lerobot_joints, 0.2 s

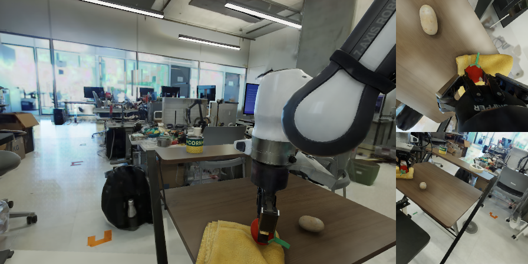R joints 13 42 6 -115 -12 156 -24, 547 208 46, -1 0 -100, -80 60 0, 39. Camera 252 505 335, 90 -39 -18, -38 -92 6
{"j1.pos": 13.3, "j2.pos": 41.8, "j3.pos": 6.1, "j4.pos": -114.9, "j5.pos": -12.1, "j6.pos": 155.7, "j7.pos": -24.0, "grip.pos": 44}

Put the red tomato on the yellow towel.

{"j1.pos": 13.2, "j2.pos": 41.4, "j3.pos": 6.2, "j4.pos": -115.3, "j5.pos": -12.1, "j6.pos": 155.7, "j7.pos": -24.1, "grip.pos": 8}
